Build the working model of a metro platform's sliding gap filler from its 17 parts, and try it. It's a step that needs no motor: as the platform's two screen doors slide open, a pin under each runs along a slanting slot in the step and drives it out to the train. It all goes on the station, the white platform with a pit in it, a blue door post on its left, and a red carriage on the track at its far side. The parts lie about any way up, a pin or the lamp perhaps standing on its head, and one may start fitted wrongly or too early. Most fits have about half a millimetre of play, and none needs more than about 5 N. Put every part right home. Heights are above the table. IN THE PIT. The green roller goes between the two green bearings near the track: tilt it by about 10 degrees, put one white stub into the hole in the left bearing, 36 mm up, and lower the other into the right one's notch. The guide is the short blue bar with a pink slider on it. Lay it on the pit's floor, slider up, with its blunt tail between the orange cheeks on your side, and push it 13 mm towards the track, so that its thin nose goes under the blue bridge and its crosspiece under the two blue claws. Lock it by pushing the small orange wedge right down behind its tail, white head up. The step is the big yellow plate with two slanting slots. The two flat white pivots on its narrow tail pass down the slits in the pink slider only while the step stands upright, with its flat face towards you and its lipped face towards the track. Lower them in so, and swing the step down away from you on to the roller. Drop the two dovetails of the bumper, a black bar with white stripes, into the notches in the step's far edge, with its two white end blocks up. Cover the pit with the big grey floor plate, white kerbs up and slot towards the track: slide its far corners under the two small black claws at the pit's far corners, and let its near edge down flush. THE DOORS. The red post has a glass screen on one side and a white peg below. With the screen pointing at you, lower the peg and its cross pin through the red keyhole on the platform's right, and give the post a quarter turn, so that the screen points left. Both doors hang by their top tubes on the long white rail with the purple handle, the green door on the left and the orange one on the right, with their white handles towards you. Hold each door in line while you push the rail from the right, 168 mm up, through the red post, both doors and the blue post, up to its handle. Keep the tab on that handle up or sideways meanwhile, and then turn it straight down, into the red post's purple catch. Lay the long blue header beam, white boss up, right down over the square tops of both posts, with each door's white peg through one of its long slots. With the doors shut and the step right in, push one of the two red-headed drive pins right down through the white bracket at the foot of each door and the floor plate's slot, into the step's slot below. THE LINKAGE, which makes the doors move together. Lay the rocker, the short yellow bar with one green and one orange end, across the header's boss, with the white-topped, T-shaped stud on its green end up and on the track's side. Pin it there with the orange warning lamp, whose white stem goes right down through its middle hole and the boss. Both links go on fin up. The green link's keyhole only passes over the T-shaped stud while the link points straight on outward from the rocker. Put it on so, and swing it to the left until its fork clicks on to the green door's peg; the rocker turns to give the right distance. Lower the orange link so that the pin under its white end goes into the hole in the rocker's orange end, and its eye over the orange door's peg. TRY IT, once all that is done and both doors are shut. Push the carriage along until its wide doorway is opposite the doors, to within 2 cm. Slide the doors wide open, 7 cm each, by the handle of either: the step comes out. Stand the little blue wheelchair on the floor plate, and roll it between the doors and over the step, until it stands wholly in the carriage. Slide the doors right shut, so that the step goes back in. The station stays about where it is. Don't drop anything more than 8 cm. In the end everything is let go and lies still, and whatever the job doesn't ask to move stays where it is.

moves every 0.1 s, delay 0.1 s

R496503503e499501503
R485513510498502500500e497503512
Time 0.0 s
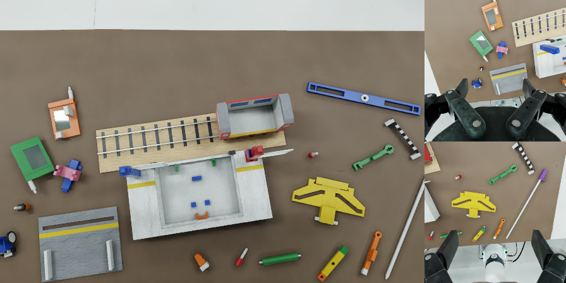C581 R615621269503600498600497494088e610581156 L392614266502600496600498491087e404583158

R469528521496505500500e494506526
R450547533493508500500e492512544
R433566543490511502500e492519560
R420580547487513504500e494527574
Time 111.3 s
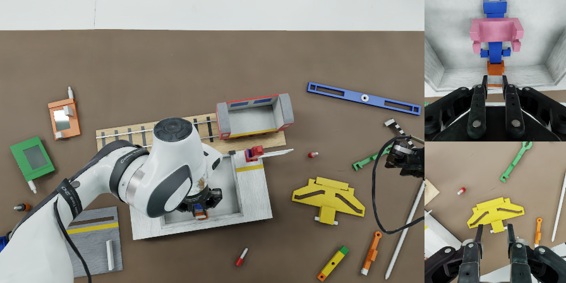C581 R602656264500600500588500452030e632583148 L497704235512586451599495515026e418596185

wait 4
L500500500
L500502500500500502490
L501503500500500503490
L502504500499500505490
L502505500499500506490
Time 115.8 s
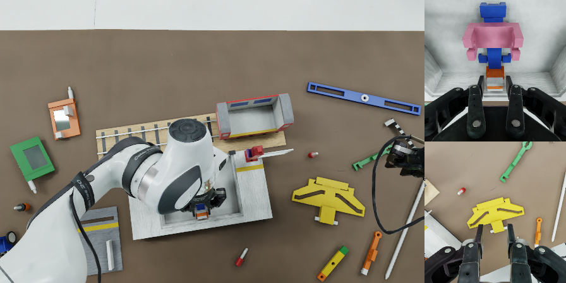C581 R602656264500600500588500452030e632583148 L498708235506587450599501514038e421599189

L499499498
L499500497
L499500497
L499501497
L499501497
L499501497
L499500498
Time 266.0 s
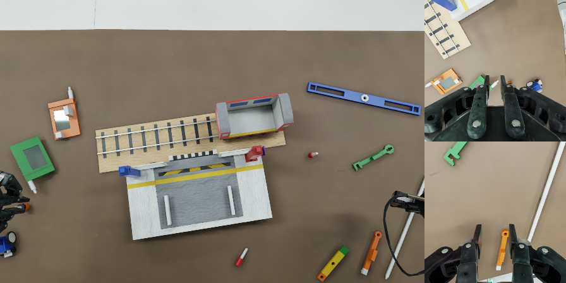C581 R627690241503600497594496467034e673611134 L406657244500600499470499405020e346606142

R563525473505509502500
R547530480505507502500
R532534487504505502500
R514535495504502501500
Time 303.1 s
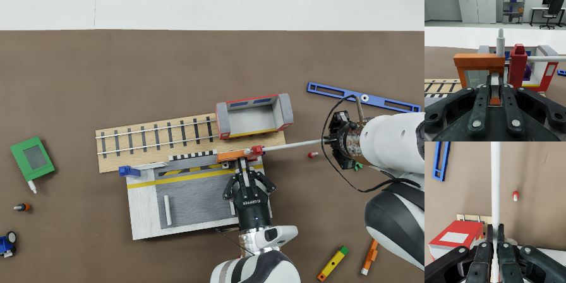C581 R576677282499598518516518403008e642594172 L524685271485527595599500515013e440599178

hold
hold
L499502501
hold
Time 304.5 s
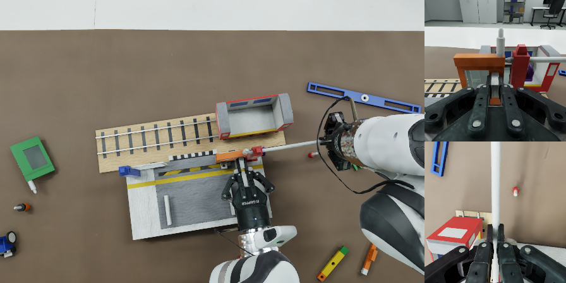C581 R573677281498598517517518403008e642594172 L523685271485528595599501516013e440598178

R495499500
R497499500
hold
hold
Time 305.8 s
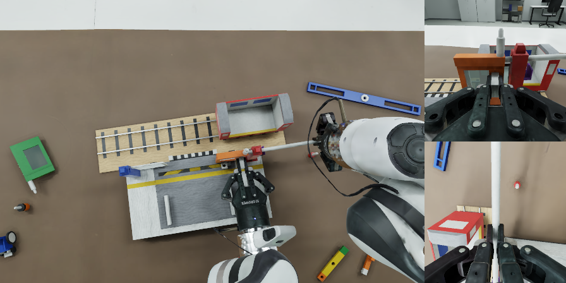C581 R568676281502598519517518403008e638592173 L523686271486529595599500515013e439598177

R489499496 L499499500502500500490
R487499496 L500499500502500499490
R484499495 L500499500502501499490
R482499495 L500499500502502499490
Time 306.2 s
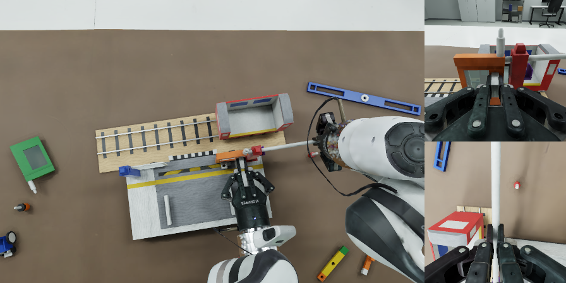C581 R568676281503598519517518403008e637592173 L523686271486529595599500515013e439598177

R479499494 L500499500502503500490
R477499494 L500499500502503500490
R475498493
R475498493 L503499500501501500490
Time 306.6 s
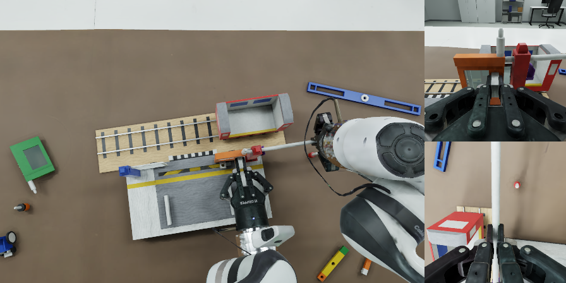C581 R567676281505598519517518403008e635592174 L522686271486528595599501515013e439598177

R477498493 L505499500
R478498494 L506499500
R479498494 L506499500
R479498494 L506499500
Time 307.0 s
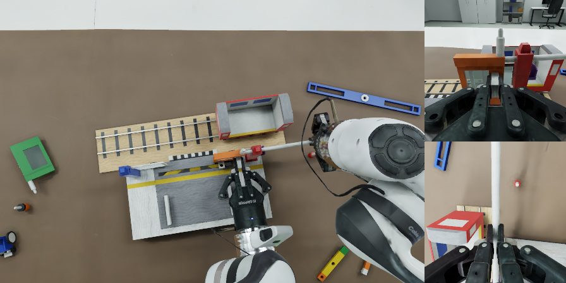C581 R566676281506598519517518403008e634591174 L522686271486527595599501515013e439598177

R480498494 L506499500
R482498494 L506499500
R484497495 L506499500
R491497497 L502499500
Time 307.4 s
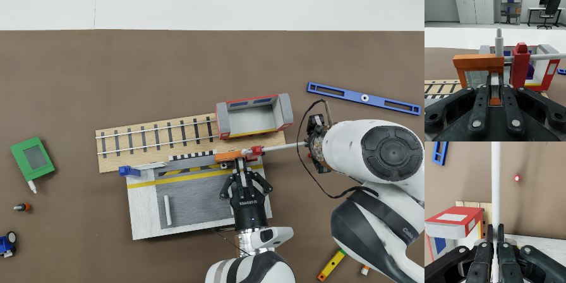C581 R562676280505598519517518403008e633591174 L523686271488527595599501513013e439598177

R498497499
R499497500
R499497501
R500497501
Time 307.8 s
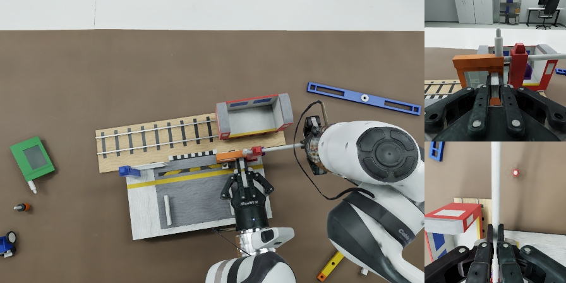C581 R561676279504598518516517403008e632591175 L524685271488527596599500512013e439598177

R501497501
R502497501 L498499500
R502497501 L497499500
R502497501 L497499500
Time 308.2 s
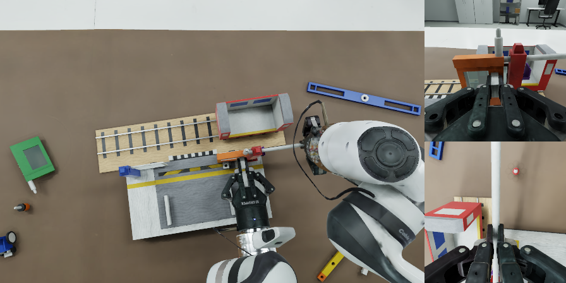C581 R561676279503598518516517403008e632591174 L524686271488527595599500512013e439598178

R502498501 L497499500
R502498501 L497499500
R502498501 L497499500
R502498500 L497499500
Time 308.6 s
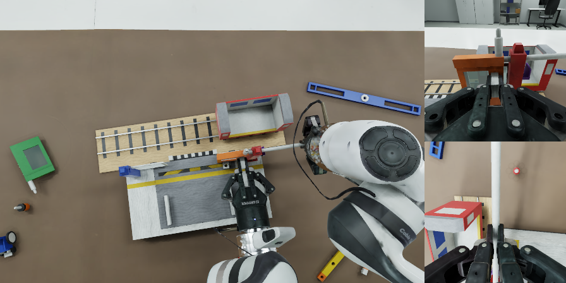C581 R560676279503598518517517403008e632591174 L524686271487527595599500513013e439598178

R499499500 L497499500499501501490
R495499499 L498499500499503502490
R492499499 L498499500499503503490
R489500498 L497499500499502504490
R487500498 L498499500499501503490
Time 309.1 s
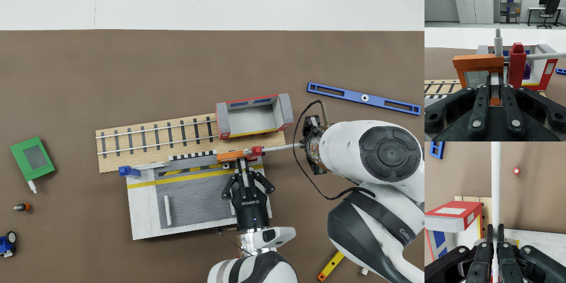C581 R560676279503598518517517403008e632591174 L524686271487527595599501513013e439598178

R484500498 L498499501
R481500497 L498499501499499501490
R479500497 L498499501
R476500496 L499499501500500499490
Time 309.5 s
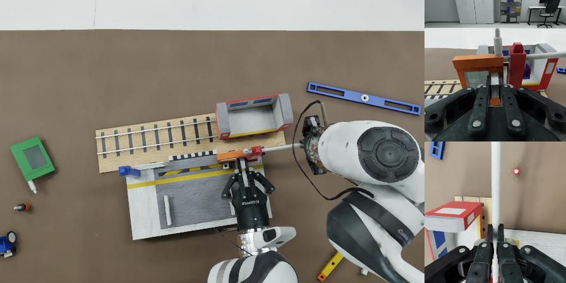C581 R560676279504598518517518403007e631590174 L524686271487528595599502513013e439598178

R474500496
R472500495 L500499501500502498490
R470500495 L501499500500503498490
R468500494 L501499500500504499490
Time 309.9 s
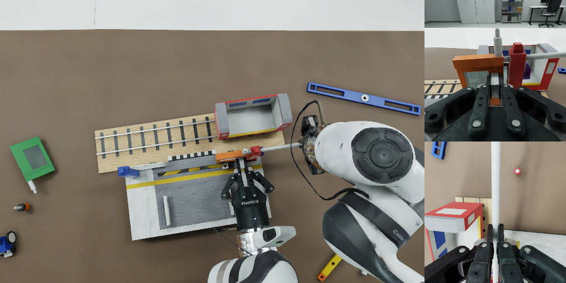C581 R560676279505598519517518403007e630590174 L523686271486528595599502514013e439598178

R466500493 L501499499500505500490
R464500492 L502499499500504500490
R462501491499500503493 L503499499500503500490
R463501490499500503493 L504499499
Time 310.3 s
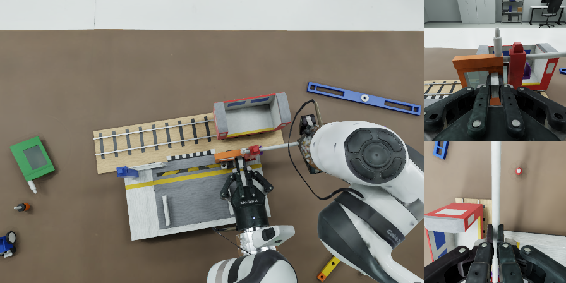C581 R559676280507598520518518403007e628590174 L522685271485528595599503514013e439598178

R464501490498501504493 L504499499
R464501490498501504493 L505499498500503500490
R464501490498501505493 L505499498500503500490
R465501490498501505493 L505499498500503500490
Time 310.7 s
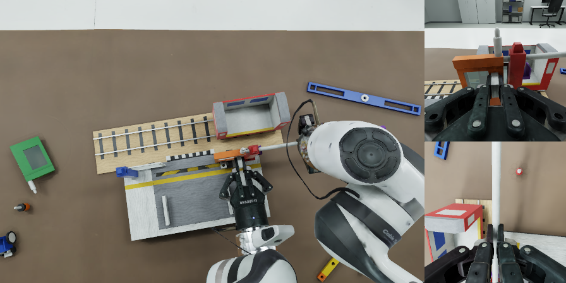C581 R558676280508598520518518403007e627589174 L522685271485527595599503515013e439598178

R465501490499501505493 L505499498500503500490
R465501490499501505493 L505499498500503500490
R465501490499501505493 L505499498500503500490
R465501490499501505493 L505499498500503500490
R465501490499501505493 L505499499500503500490
R465501490499501505493 L505499499500503500490
R465501490499501505493 L505499499500503500490
R465501490499501505493 L505499499500503500490
R465501490499501505493 L505499499500503500490
R500500500500500500493 L500500500500500500490
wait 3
R499503500500500503493 L499499500500503501490
R498505500499500505493 L499499499500506502490
R497505500499500505493 L498499499500505503490
R496506500499499505493 L497500499500503505490
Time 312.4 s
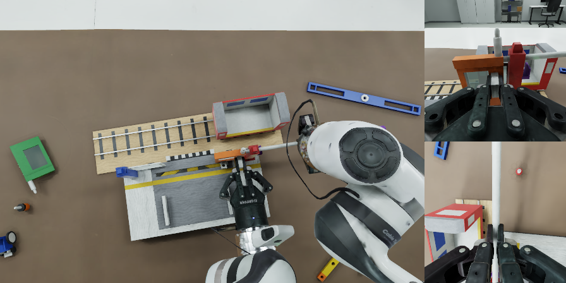C581 R559676280507598519518518403007e627589174 L522685271487528595599503513013e439597177

R495505500499499505493 L497500499500500504490
R495505500499499504493 L497500500500498504490
R494505500499499504493 L498500500500497502490
R493505500499499504493 L499500500501496500490
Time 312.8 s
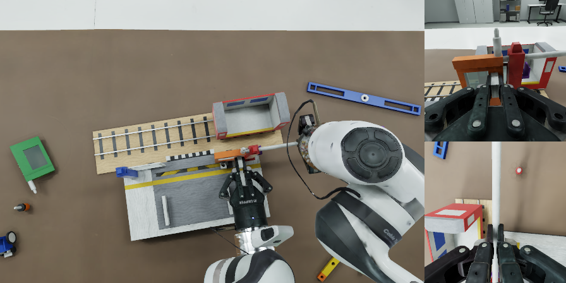C581 R558676280507598520518518403007e627589174 L522685271487528595599504512014e438597177

R493505499499499504493 L499500500501497498490
R492505499499499504493 L499499500501498497490
R491505499499499504493 L499499500501500497490
R491505499499499504493 L499499500501501497490
R490505499499499504493 L499500500501502499490
R489505499499499504493 L498500499501503500490
R488505499499499504493 L497500500501502502490
R488505498499499504493 L497500500500501503490
R487505498499499504493 L497500500500500503490
R486505498499499504493 L497500500500498503490
R486505498499500504493 L498500501501497502490
R485505498499500504493 L498500501501496500490
R484505498499500504493 L499500501501497499490
R483505498499500504493 L499499501501498497490
R483505498499500504493 L499500500501499499490
R482505498499500504493 L498500500501500500490
R482505498499500504493
R482505498499500504493
R482505498499500504493
R482505498499500504493
R482505498499500504493
R482505498499500504493
R483505498499500504493
R483505498499500504493
R483505498499500504493
R483505498499500504493
R484505498499500504493
R485505498499500504493
R486504498499500504493
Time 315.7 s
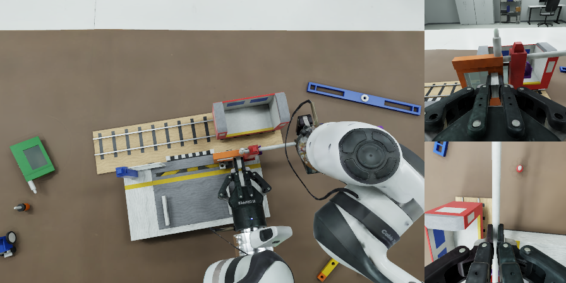C581 R557676280506598520518518403007e627589174 L522685271487527595599504512014e438597177

R486504498499500504493
R486504498499500504493
R486505498499500504493
R486505498499500504493
R486505498499500504493
R486505498499500504493
R486505498499500504493
R486505498499500504493
R486505498499500504493
R492504499499500504493 L500500500500503501490
R498504499499500504493 L499500499500506502490
R497504499499500504493 L498500499500504504490
R496504499499499504493 L498500498499502506490
R496504499500499503493 L498500498500498506490
R495503499500499503493 L499500499500495506490
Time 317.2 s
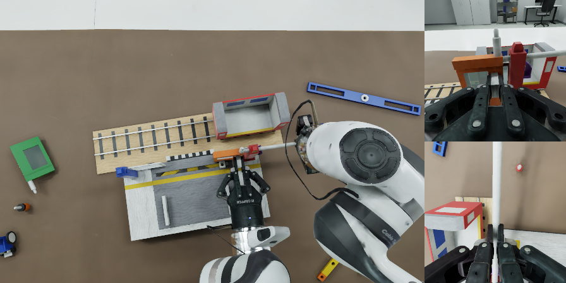C581 R557676279506598519517518403007e627589174 L522685271490527596599505510014e437596176

R494503499500499503493 L499500499500494503490
R494503499500499503493 L500500499500493501490
R494503499500499503493 L501499499500494499490
R493503499500499503493 L502499499500496497490
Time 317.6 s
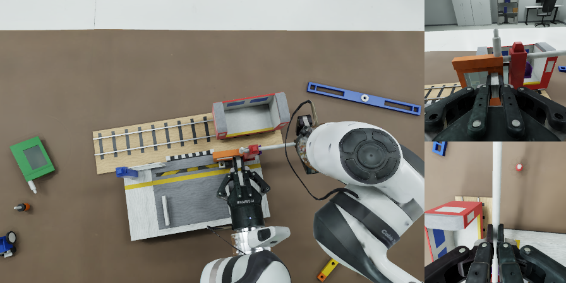C581 R557676279506598519517518403007e627589174 L521685271489527596599505510014e437597176

R492503499500499503493 L502499499500499497490
R492503499500499503493 L502499499500501497490
R492504498499499503493 L501499499500502500490
R491504498 L500500498500504503490
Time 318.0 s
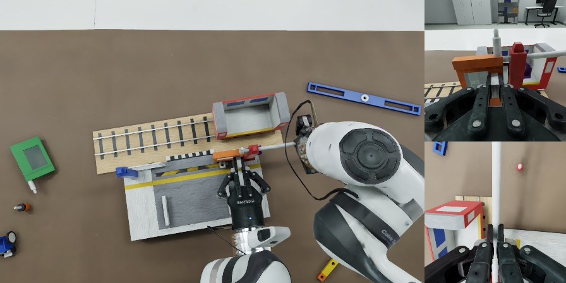C581 R557676280506598520517518403007e627589174 L522685271489527596599504510014e437597176

R491504498 L499500498500502505490
R490504498 L499500498499500507490
R489504498 L499500498499498506490
R489504498 L499500499499495506490
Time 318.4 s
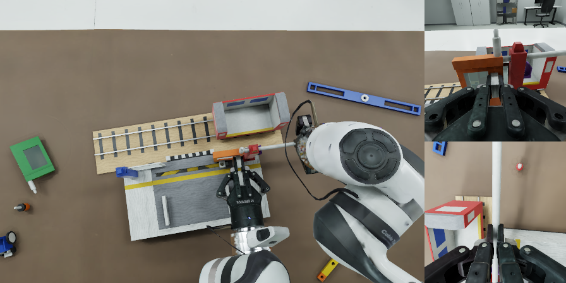C581 R557676279506598520517518403007e627589174 L521685272490527596599504509014e437596176

R488503498 L500500499499494504490
R487503498 L501500499500493501490
R488503498 L503499500500494499490
R488503498 L504499500500496497490
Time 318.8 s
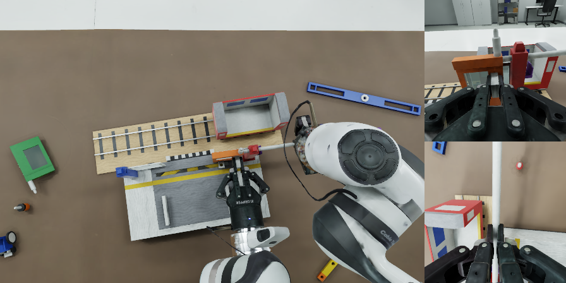C581 R556676279506598520518518403007e627589175 L521685271489527596599505511014e437596176

R487503498 L503499500500498499490
R487503498 L503500500500499501490
R487503498 L503500500
R487503498 L503500500
R487503498 L502500500
R487503498 L503500500
R487503498 L502500500
R487503498 L503500500
R488503498 L503500500
R488503498 L503500500
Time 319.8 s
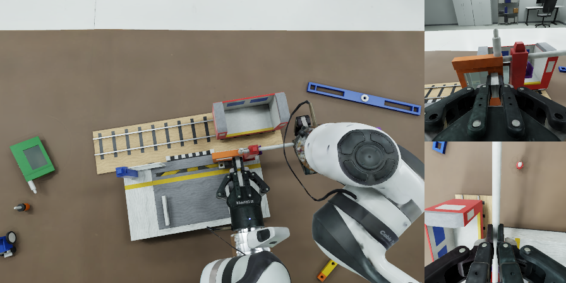C581 R556676279505598520518518403007e627589175 L521685271489526596599505511014e438596176

R488503498 L503500500
R488503498 L503500500
R488503498 L503499500
R488503498 L502499500
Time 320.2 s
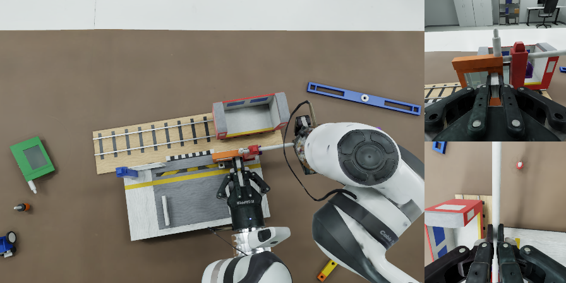C581 R556676279505598520518518403007e627589175 L521685271487526596599505512014e438597176

R488503498 L502500500
R488503498
R488503498
R493503499 L500499499500503501490
R498503500 L499499498500506502490
R498503500 L499500499499505504490
R497503500 L498500499499503506490
R496503500 L498500499499501505490
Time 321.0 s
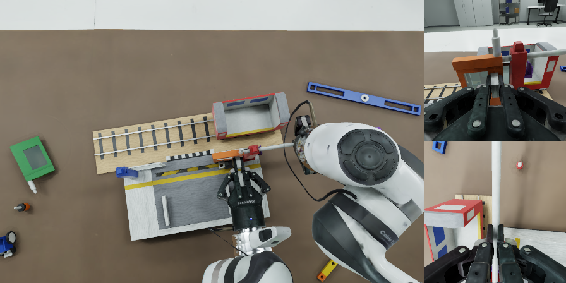C581 R556676279505598520518518403007e627589175 L521685271487526596599507511014e438597176

R495503499 L499500500499497504490
R495503499 L500500500500496500490
R494502499 L500499501501495497490
R494502499 L501499501501498495490
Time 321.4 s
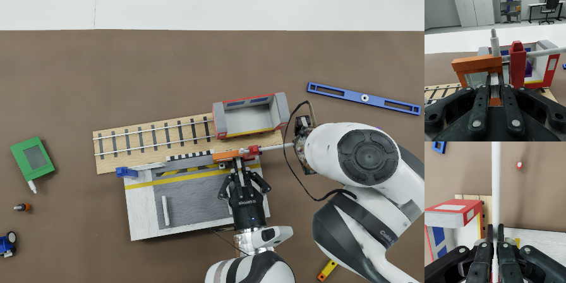C581 R556676279505598520518518403007e627589175 L521685271485527595599510513015e439597177

R493502499 L500499501501500492490
R492502499 L499499500501503493490
R492502499 L497499499501505493490
R491502499 L494500499501506497490
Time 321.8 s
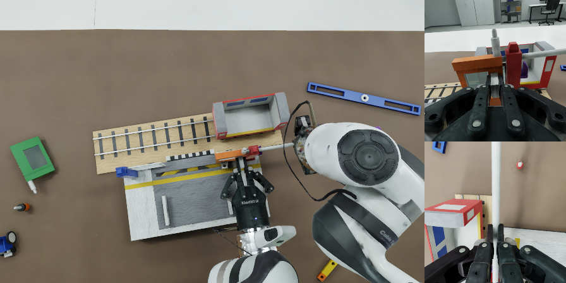C581 R556676279505598520518518403007e627589175 L523685271486527595599508512014e440598177

R491502499 L491500498501506500490
R490502499 L489501498500505502490
R489502498 L489501498500503504490
R489502498 L489501499500500504490
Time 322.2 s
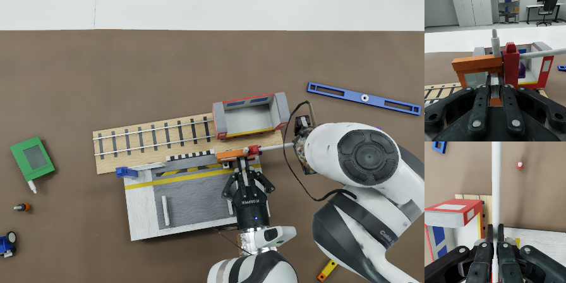C581 R556676279505598520518518403007e627589175 L524685271487527596599508511014e440598177

R488502498 L490501499500497503490
R488502498 L491501499500496501490
R488502498 L492500500501495498490
R488502499 L493500500501497495490
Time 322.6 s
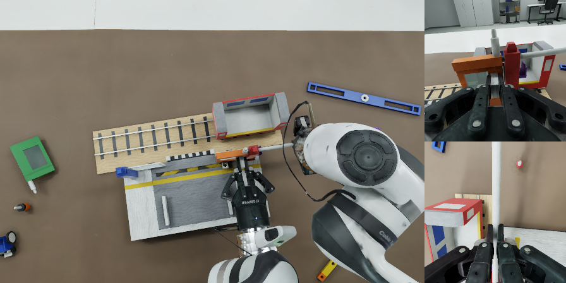C581 R556676279505598520518518403007e627589175 L523685271486527595599509512014e440598177

R487502499 L494499500501499493490
R487502498 L493500500501500496490
R487502499 L491500500501502498490
R487502499 L491501500
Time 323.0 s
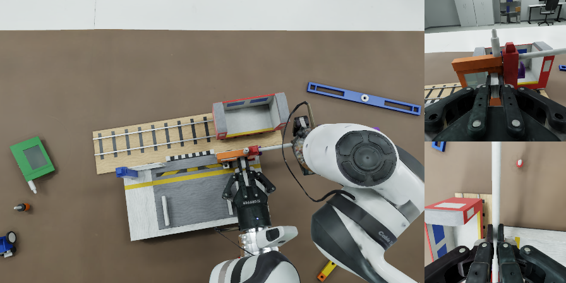C581 R555676279505598520518518403007e627589175 L524685271486527595599508512014e440598177

R488502499 L491501500
R488502499 L491500500
R488502499 L491500500
R488502499 L491500500
R488502499 L491500500
R488502499 L491500500
R490502499 L492500499
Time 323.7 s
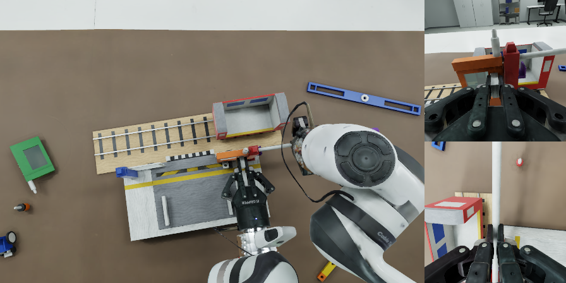C581 R555676279505598520518519403007e626589175 L524685271487526596599508511014e440598177

R491502500 L493500499
R492502500 L495500499
R494502501 L497500500
R497502501
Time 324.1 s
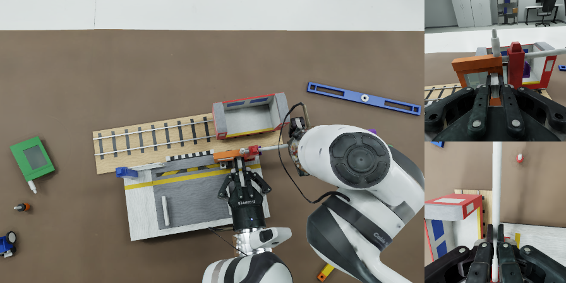C581 R552676278504598520518519403007e626590175 L521685271488526596599507510014e438597176

R499502501
L503500500
L503500500
L503500500
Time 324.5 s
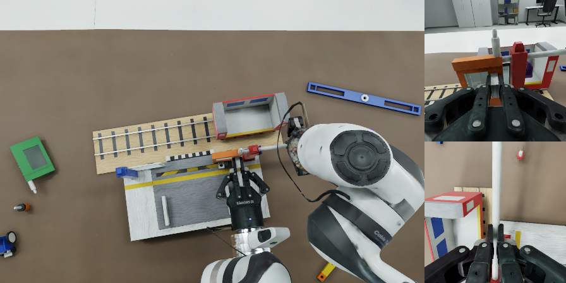C581 R552676279503598519518518403007e627590176 L521685271488526596599507511014e438596176

L503501500
L503501500
L503501500
L503501500
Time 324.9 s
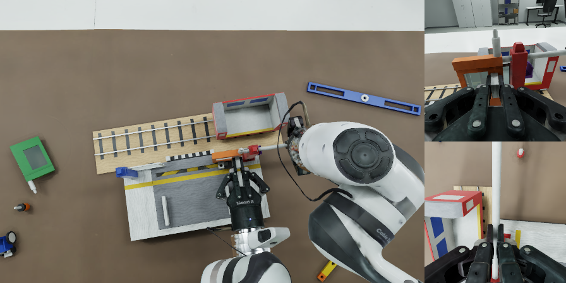C581 R552677279502598518517518403007e627591177 L521685271488526596599507511014e438596176

R502501500 L503501500
R502501500 L503501500
R502501500 L503501500
R502501500 L503501500
R502501500 L503501500
R503501500 L503501500
R503501500 L503501500
R503501500 L503501500
R503501500 L503501500
R503501500 L502501500
R503501500
R503501500
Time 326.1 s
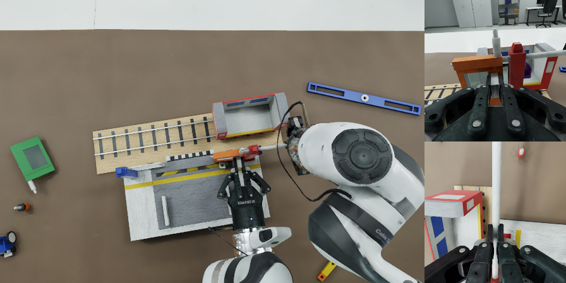C581 R551676279502598519518518403007e627591177 L522685271488526596599506511014e438597176

R503501499
R502501499
R498500499 L499501499500501501490
R494499498 L499500498501502502490
R491499498 L499500498500502503490
R489499498 L498501499500501504490
R487499497 L498501499500500504490
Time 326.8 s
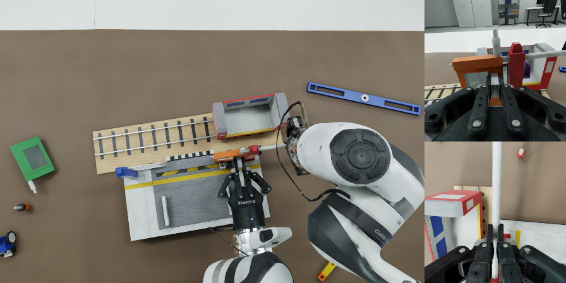C581 R551677278503598518518518403007e627591177 L522685271488526596599506511014e439597176

R486499497 L498501499500499504490
R486498497 L499500499500499502490
R486498498 L500500500
R486498499 L500500501500500500490
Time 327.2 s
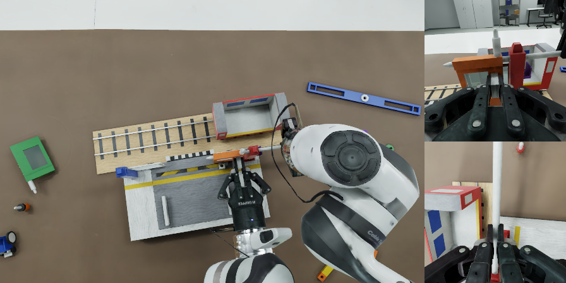C581 R548677278503598518519517403007e626591178 L522685271487525596599507512014e439597176

R486498499
R486497498 L500500500500501499490
R487497498 L500500500500502499490
R487497498 L500501500499503500490
